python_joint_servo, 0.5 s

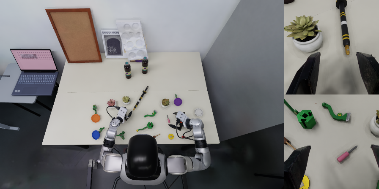R joints -12 -58 -5 -9 25 31 68, 274 -181 95, 33 73 -60, 90 -44 -4, 82. L joints -15 25 -3 -20 -14 46 -20, 346 118 55, 79 -44 -43, -50 -86 -3, 48. Camera -9 14 1030, 44 1 -90, 3 -100 1
right.servo_j([-0.217, -1.005, -0.083, -0.162, 0.431, 0.534, 1.183])
right.gripper.move(0.082)
left.servo_j([-0.267, 0.433, -0.060, -0.343, -0.250, 0.811, -0.355])
left.gripper.move(0.048)

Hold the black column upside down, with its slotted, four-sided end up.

left.servo_j([-0.324, 0.340, -0.135, -0.236, -0.214, 0.800, -0.281])
